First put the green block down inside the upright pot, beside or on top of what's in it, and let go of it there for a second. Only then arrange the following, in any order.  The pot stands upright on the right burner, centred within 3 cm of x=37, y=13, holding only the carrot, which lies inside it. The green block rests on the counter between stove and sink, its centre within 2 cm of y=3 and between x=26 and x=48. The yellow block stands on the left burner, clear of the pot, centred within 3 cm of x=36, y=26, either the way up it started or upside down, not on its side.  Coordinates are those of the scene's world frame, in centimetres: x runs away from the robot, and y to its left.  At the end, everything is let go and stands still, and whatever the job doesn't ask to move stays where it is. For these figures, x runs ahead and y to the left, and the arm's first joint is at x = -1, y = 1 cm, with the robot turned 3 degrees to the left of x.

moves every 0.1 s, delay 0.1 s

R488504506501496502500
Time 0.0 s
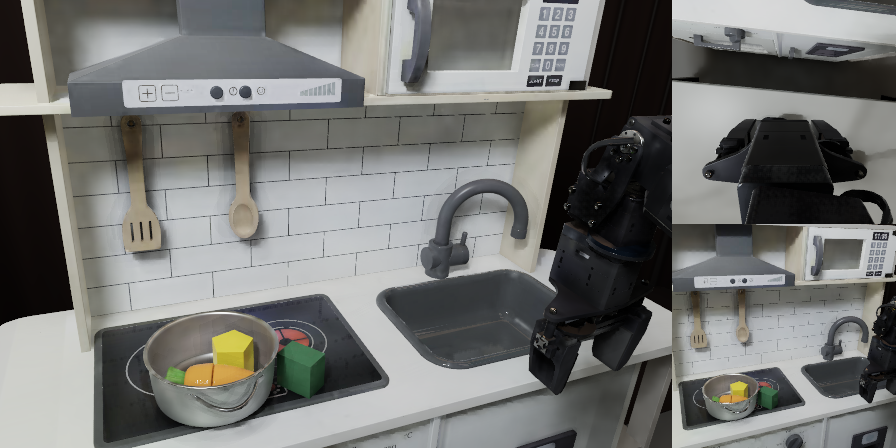C522 R549563332497600508411501454052

R477507514502493504500
R468508518504489504487
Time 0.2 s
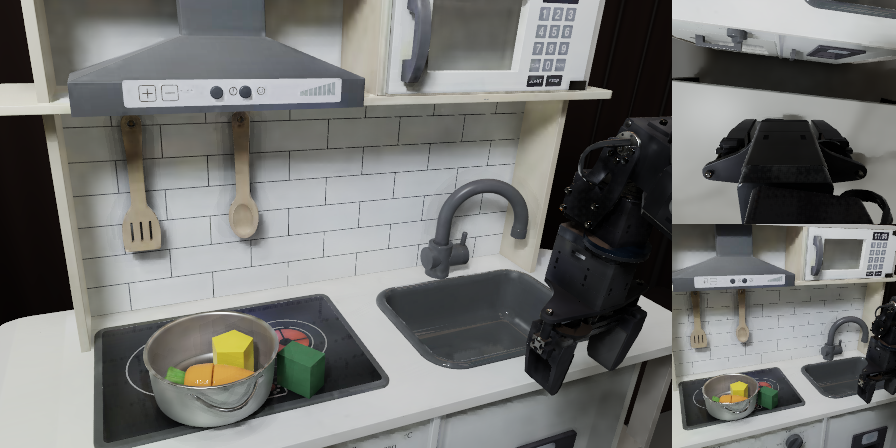C522 R548564333496599510413502451052

R465509520503488504487
R465508519503487505492
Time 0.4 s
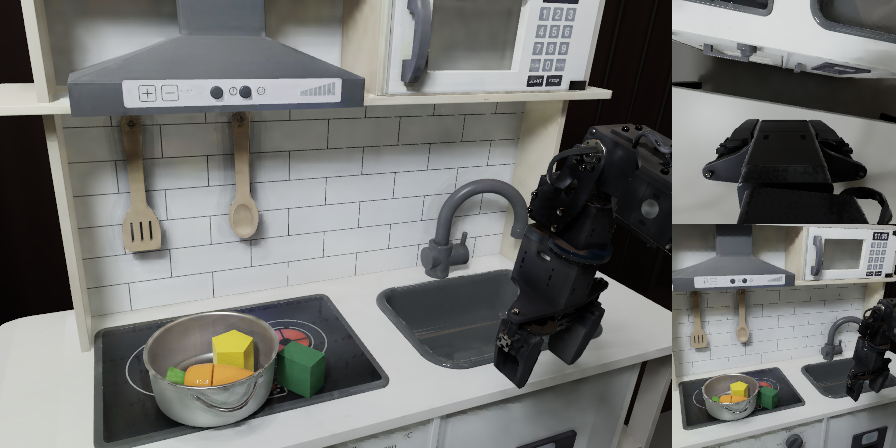C522 R544565335494599512415501447047

R465508519503488505500
R465508519504487504500
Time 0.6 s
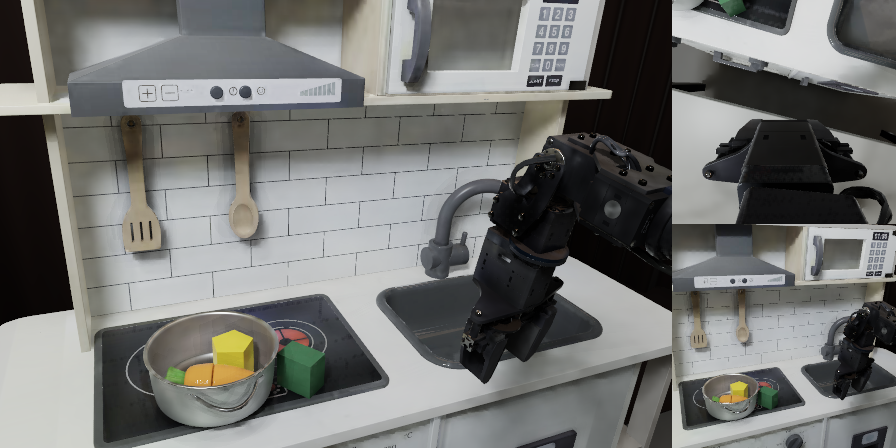C522 R536567340490599514421500439039

R465509518503487504500
R464509519503487505500
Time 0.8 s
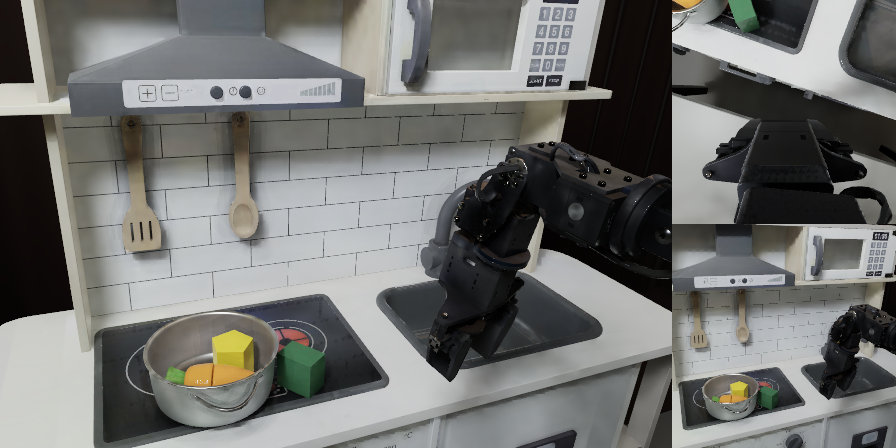C522 R531569342488598515424500435039

R464509519503487504500
R466510519503488504500
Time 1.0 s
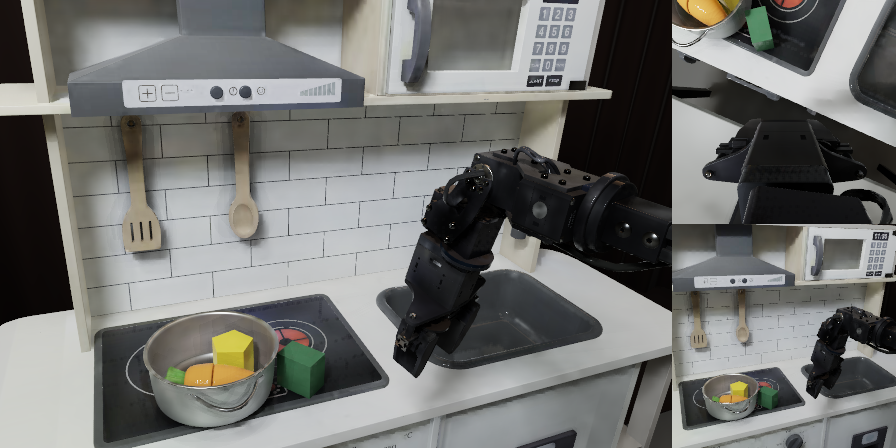C522 R523571346483597516432500427039

R468509518503490504500
R472508517503492504500
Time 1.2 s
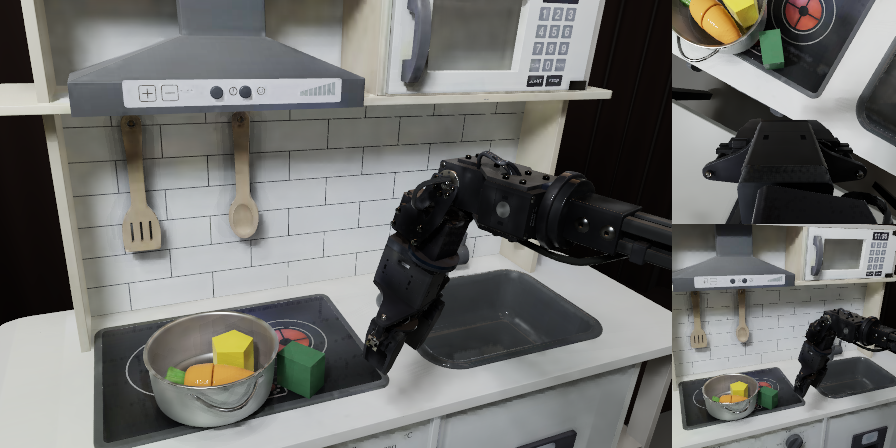C522 R517573350479596517438500422039

R475506514502492503500
R480505511501494503500
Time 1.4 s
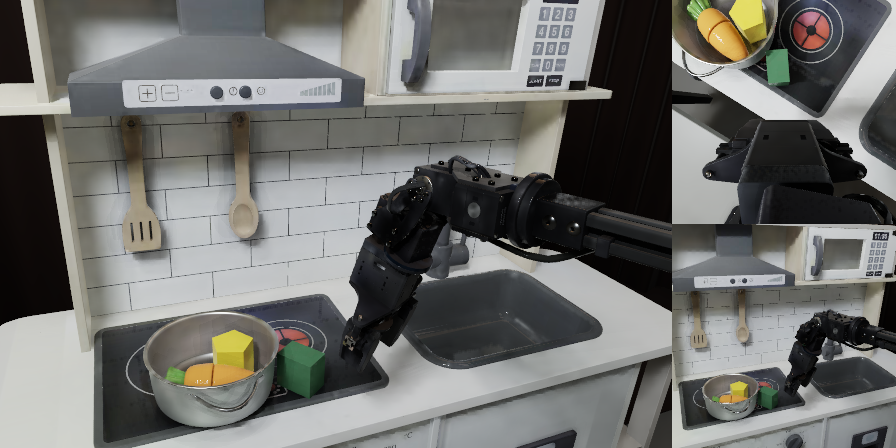C522 R513574352477596517442501418039

R482503510502495503500
R486502509502496503500
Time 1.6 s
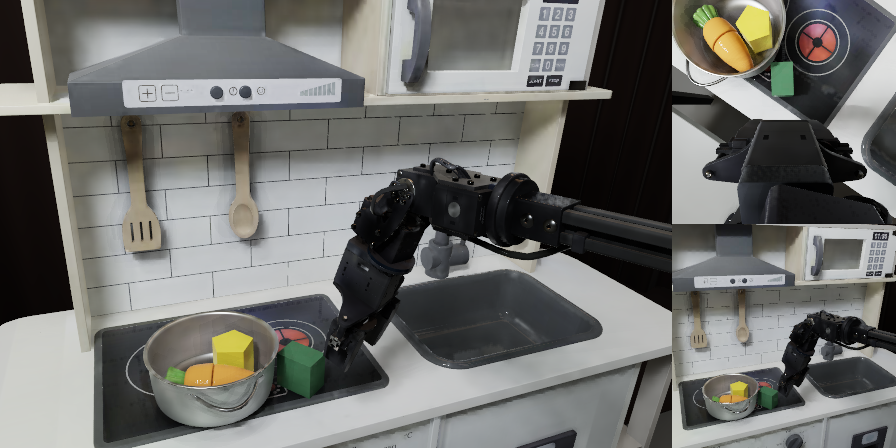C522 R510576354475595517446500416039

R488501508502497503500
R489501507501497502500
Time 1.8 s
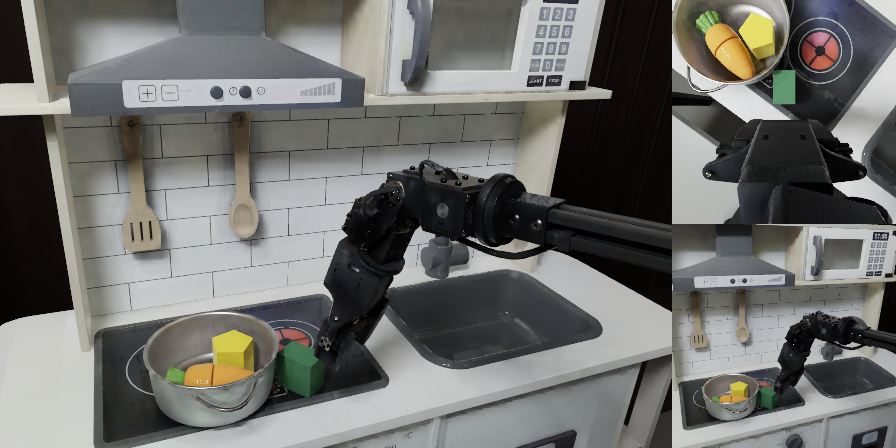C522 R508576355474595517448501415039

R489500507501497502500
R490501508501497503500
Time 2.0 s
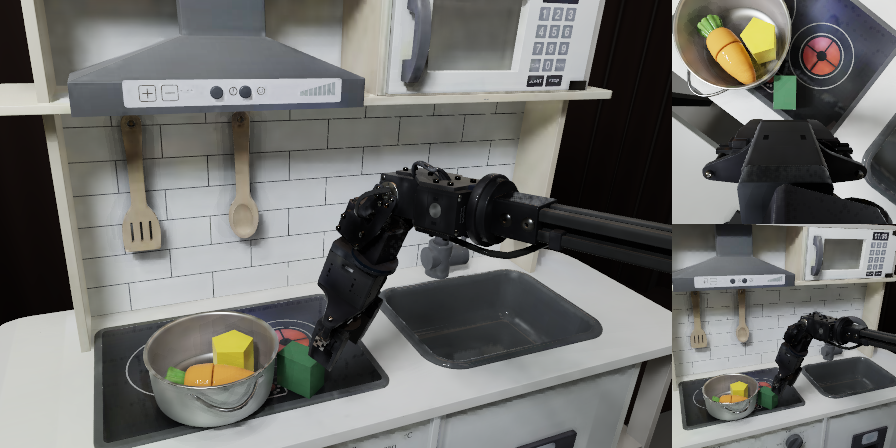C522 R506577356473595517449501414039

R490501507502497503500
R492500507
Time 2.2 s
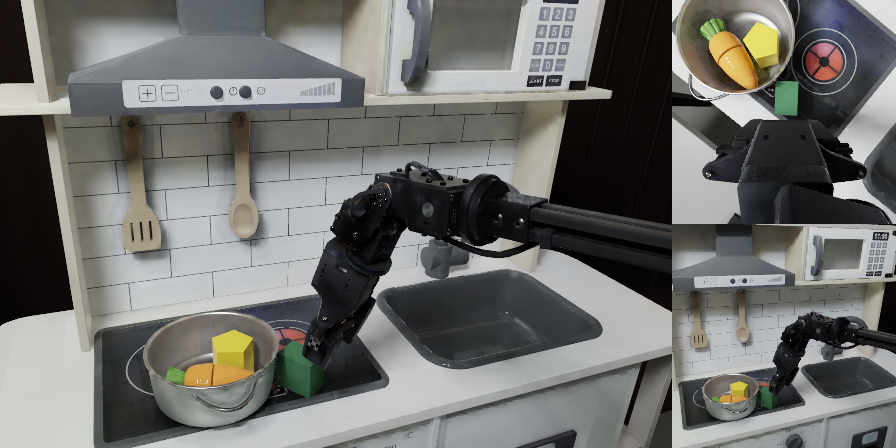C522 R505577356472595516451501413039

R494499505
R496499504
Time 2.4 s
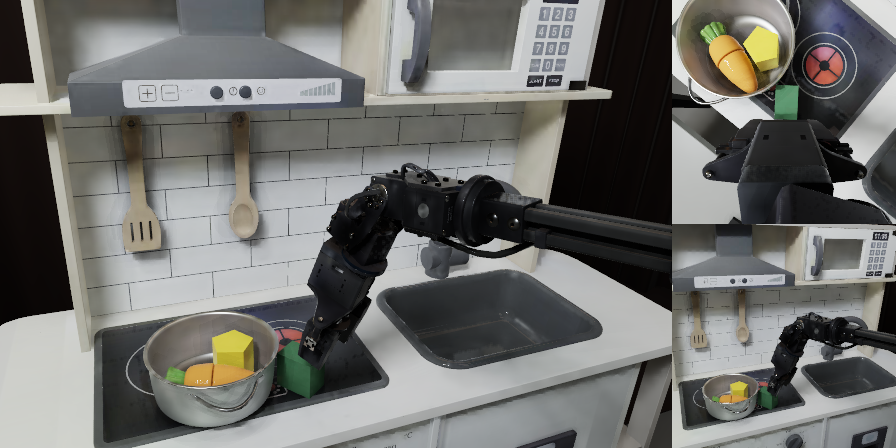C522 R504577357471594517452501412039

R496498504
R496498504
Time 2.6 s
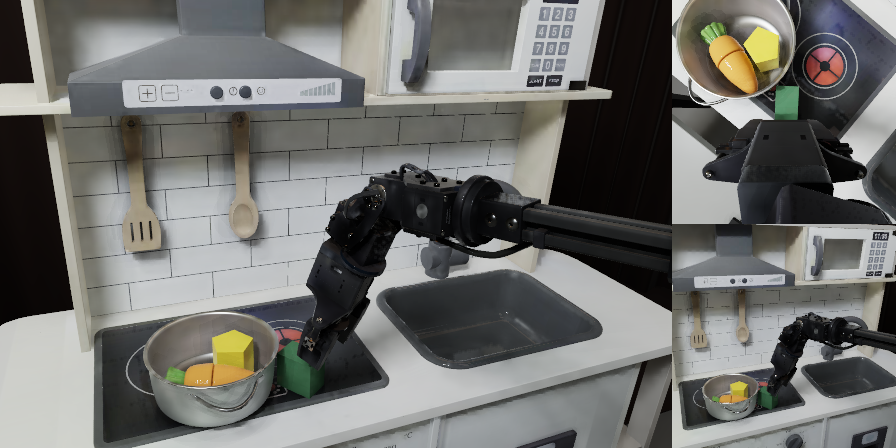C522 R504577357471594517452501412039

R497498504
R498499503
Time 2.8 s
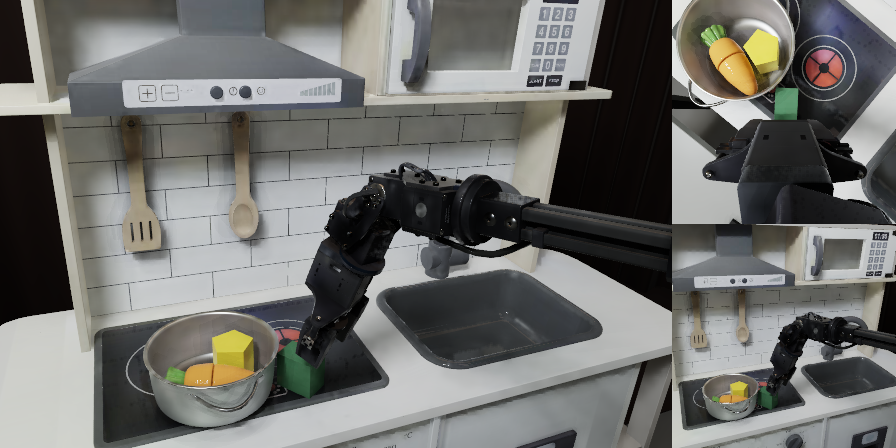C522 R503577357471594517452501412039

R499499502
hold
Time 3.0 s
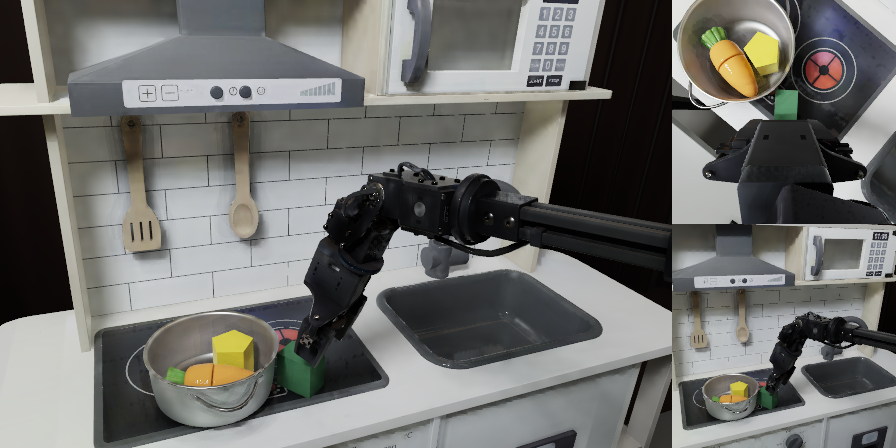C522 R503577357470594517452501412039

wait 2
R498508501499500499500
R497515502
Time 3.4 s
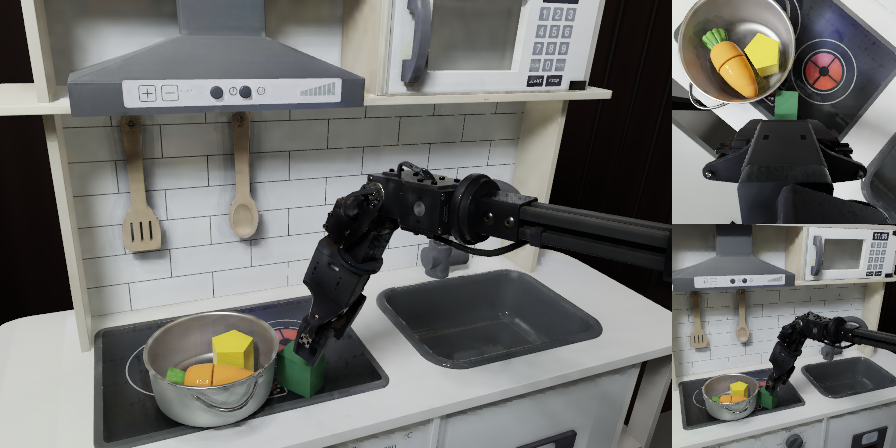C522 R503577358470594518453501412039

R499514500
R500512500
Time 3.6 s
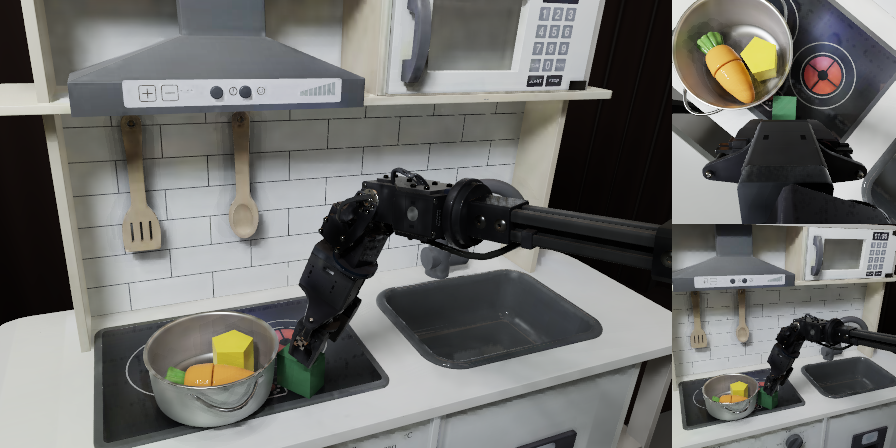C522 R502579359470594518452501412039

R498512501
R498513501
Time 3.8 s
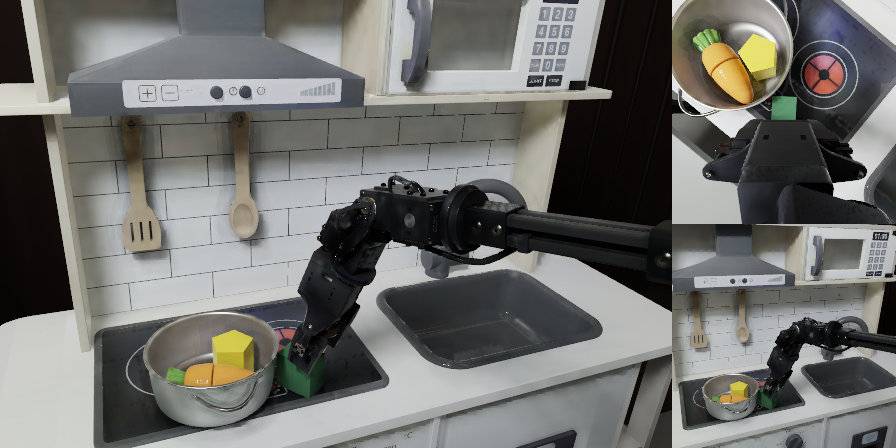C522 R501581359470593518452502412039

R499511500
R498509499
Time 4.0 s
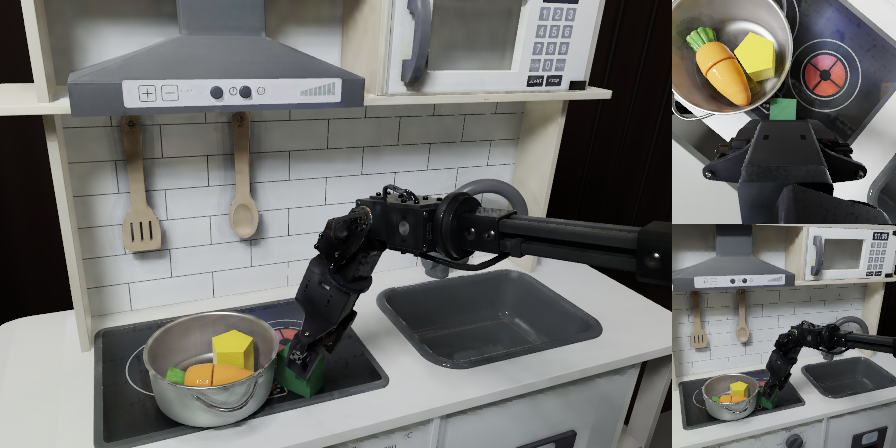C522 R501583360470594518452502412039

R498509499
R498510499
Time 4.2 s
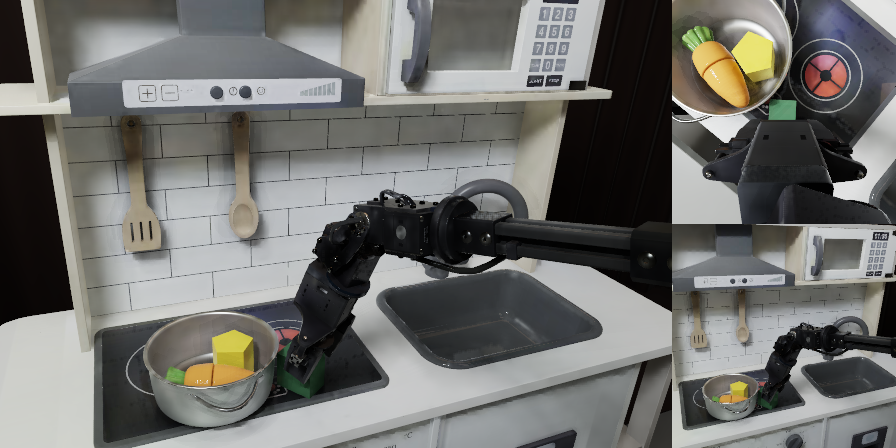C522 R501584360470594518452502412039

R499510499
R499506498499500499461
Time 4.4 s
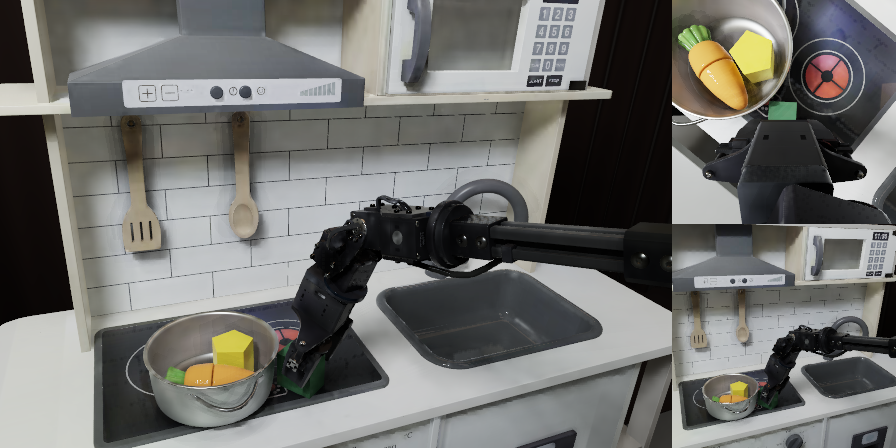C522 R500585360470594518452502412039

R500503497499500499461
R500502497499500499475
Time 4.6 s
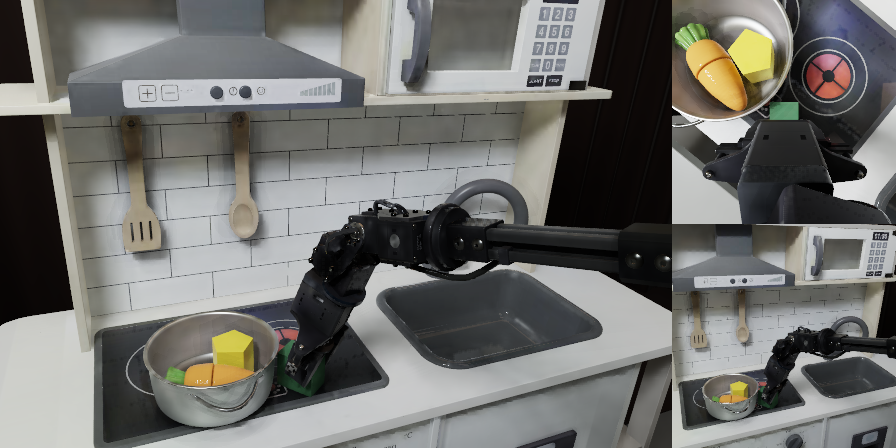C522 R500586360470594518452501412026

R501502498499500499475
R501502498499500499475
R500502498
R500502498
R501502498
R501501499
R501502499
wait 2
R504484502501500500490
R508468504502501500490
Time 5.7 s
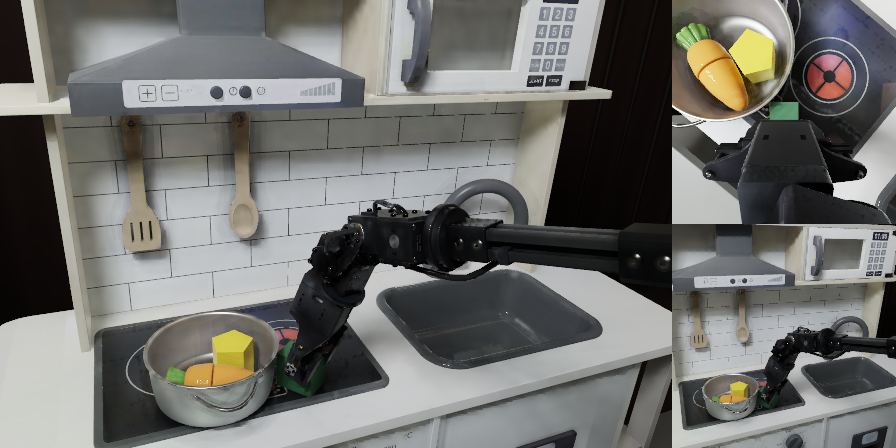C522 R500586360470594517452501412026

R510454504
R509445505503503502490
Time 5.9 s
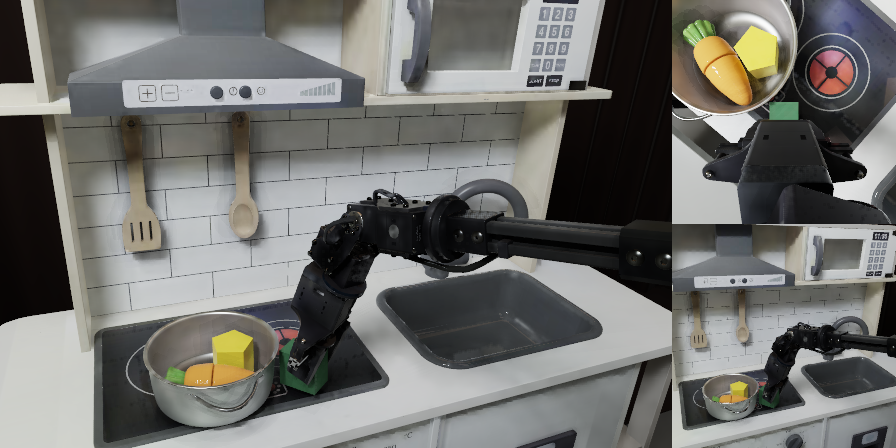C522 R501582359472595514453500412026

R501454504503507502490
R494467503502511501490
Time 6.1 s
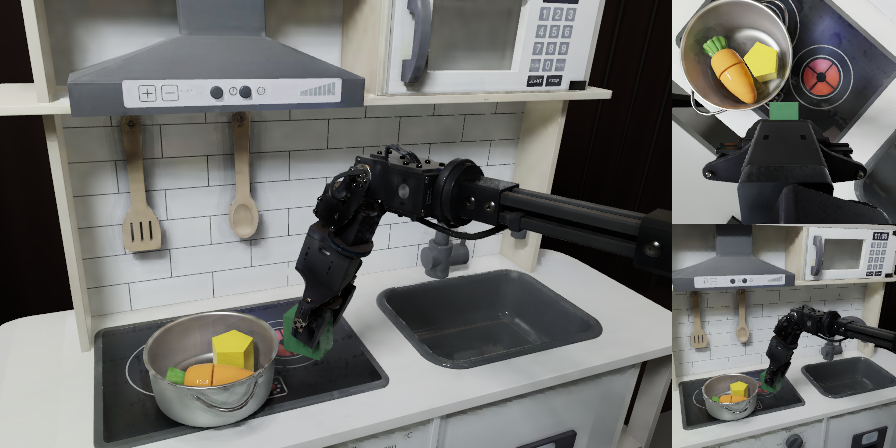C522 R501575359472595515454500411026

R487480501501513500490
R482488500501515501490
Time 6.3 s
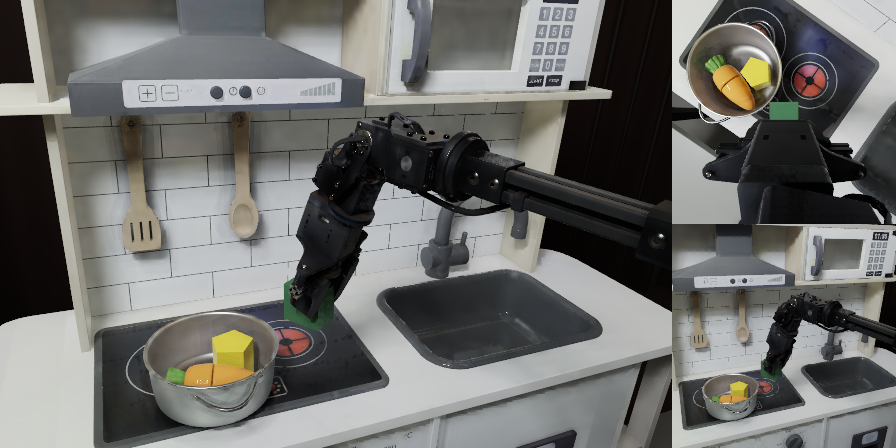C522 R501567361473594520443501418026

R476498501501516501490
R474501502501515501490
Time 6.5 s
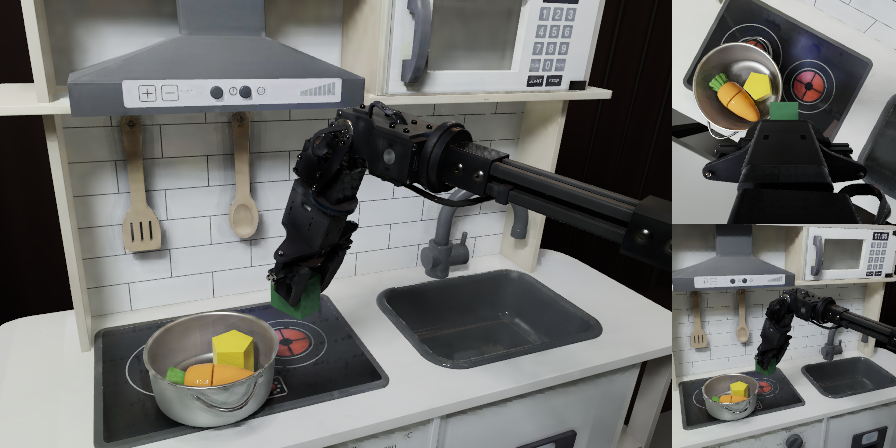C522 R498565361474594523435501424026

R481501501501508501490
R486503500501509500490
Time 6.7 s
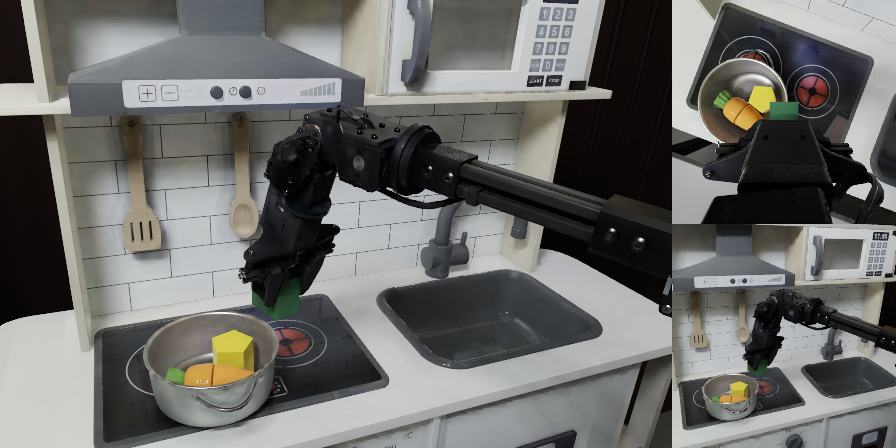C522 R492566361477594526426500432026

R488503500501516499490
R490501500501510499490
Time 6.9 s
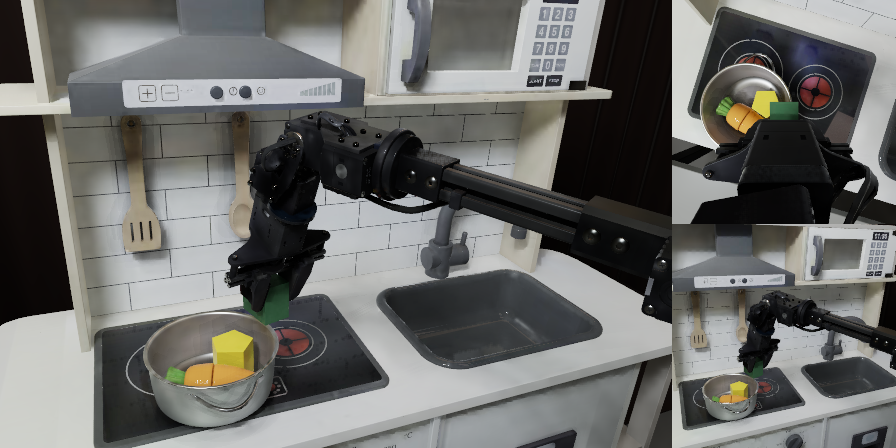C522 R490567361480594528420501440026

R490502500500506499490
R492502501500508500490
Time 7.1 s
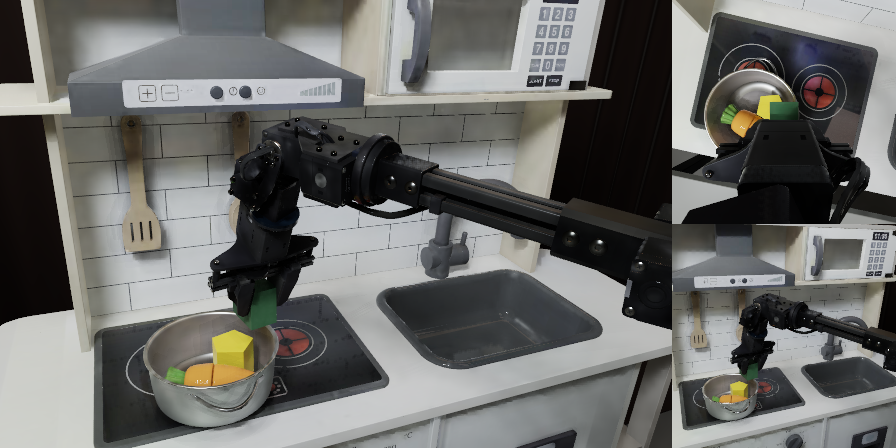C522 R488568360482594529417501444026

R492502502501508500490
R493501501501507500490
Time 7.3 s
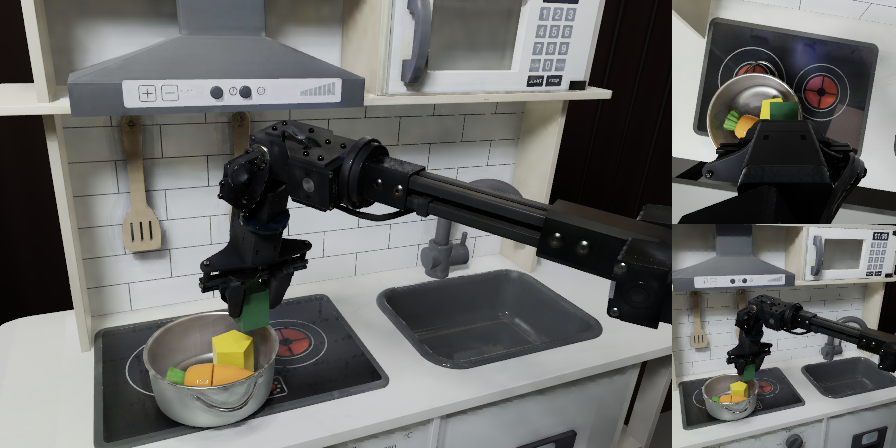C522 R486569360484594530414501449026

R495499501501505500490
R496500501501504500490
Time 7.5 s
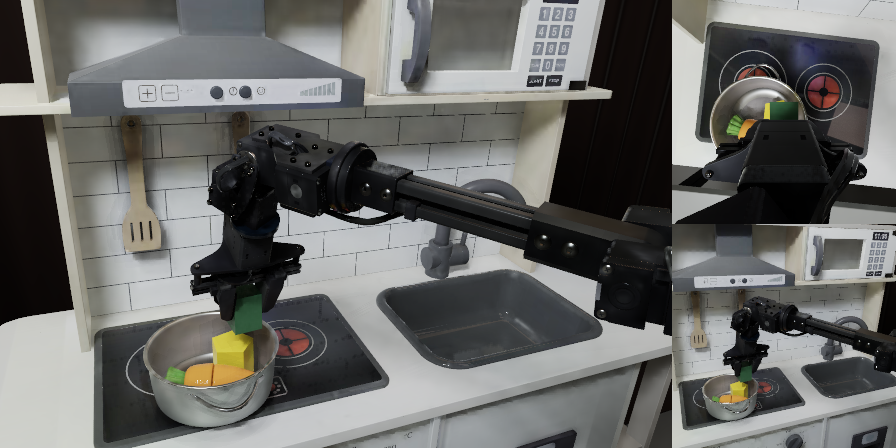C522 R485570360485594531412501453026

R495500502501505501490
R494499502501506501490
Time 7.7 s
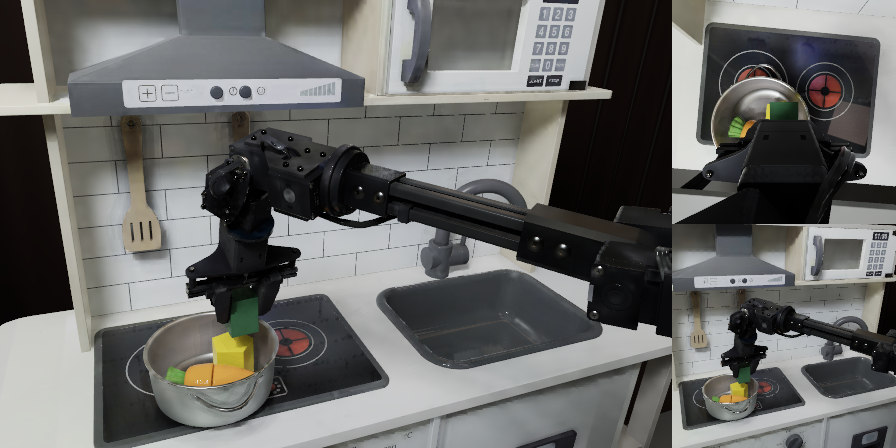C522 R484570360486594531410501456026

R496498502501504500490
R499497502
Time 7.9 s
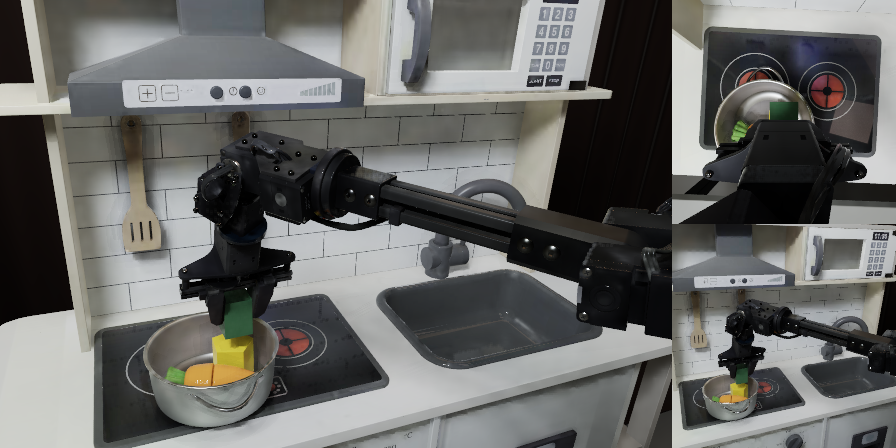C522 R483571360487594532409501459026

R501496502
R501496502
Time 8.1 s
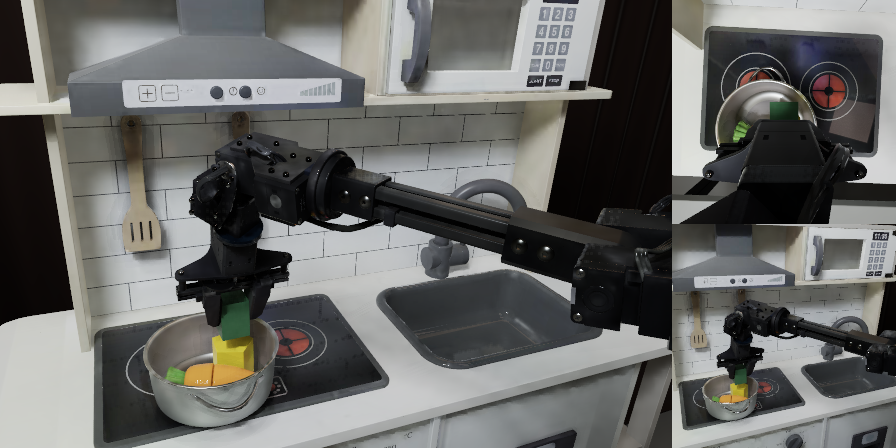C522 R482571360487594532409501459026

R501496502
R502496503
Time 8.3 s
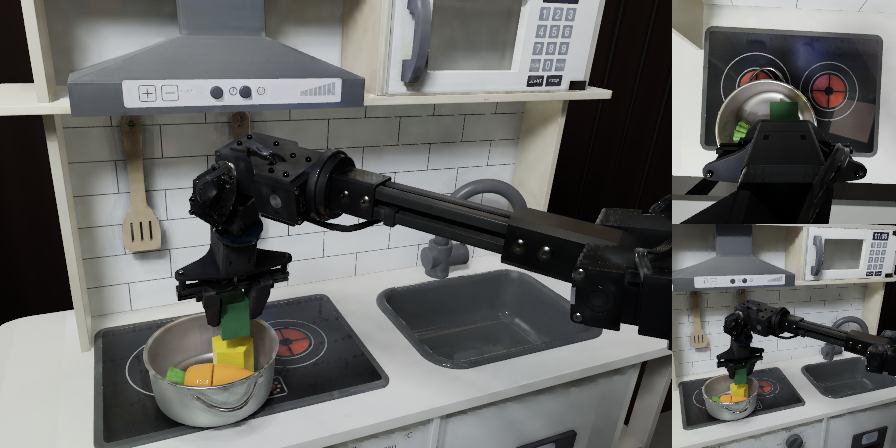C522 R482571360487594532409501459026

R501497502
R501498501
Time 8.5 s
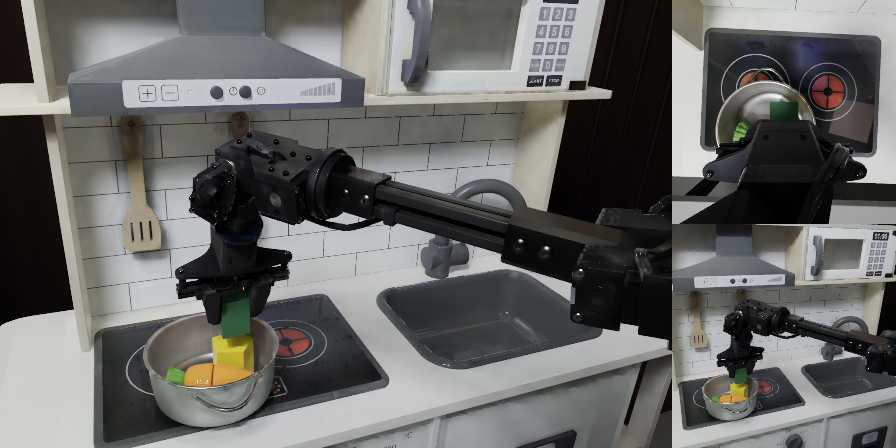C522 R482571360487594532409502459026

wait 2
R501502501500500501490
R500505500501500502490
R500505500
